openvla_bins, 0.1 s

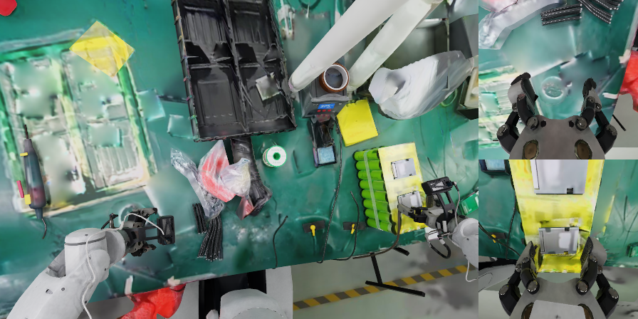R 538 135 904, -22 -31 93, 97 -20 16, 93. L -252 194 831, 24 -1 97, 9 100 -1, 94. Camera 965, 16 -2 -99

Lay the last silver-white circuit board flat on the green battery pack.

130 128 116 128 128 128 200 128 128 128 128 128 128 200
